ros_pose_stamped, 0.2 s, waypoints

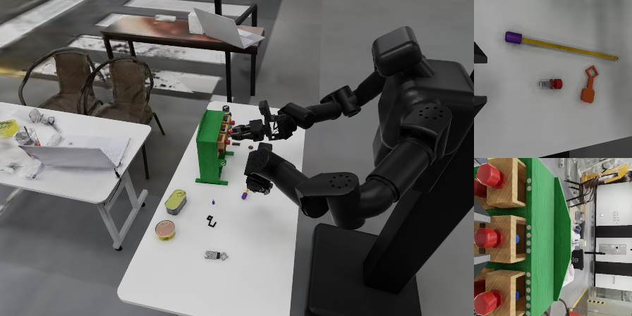R 584 -39 216, 96 11 -26, 12 -99 0, 32. L 430 170 132, -1 -42 -91, -100 2 0, 33. Camera 330 950 1042, 17 -70 -69, -97 -24 0
right_pose: {position: {x: 0.5842, y: -0.0390, z: 0.2157}, orientation: {x: -0.793, y: -0.047, z: -0.607, w: 0.034}}
right_gripper: {position: 0.0316}
left_pose: {position: {x: 0.4299, y: 0.1701, z: 0.1321}, orientation: {x: 0.683, y: -0.697, z: 0.150, w: 0.157}}
left_gripper: {position: 0.0331}

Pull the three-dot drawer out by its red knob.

right_pose: {position: {x: 0.5963, y: -0.0380, z: 0.2177}, orientation: {x: -0.792, y: -0.047, z: -0.608, w: 0.035}}
right_gripper: {position: 0.0265}
left_pose: {position: {x: 0.4305, y: 0.1691, z: 0.1317}, orientation: {x: 0.682, y: -0.698, z: 0.150, w: 0.157}}
left_gripper: {position: 0.0338}
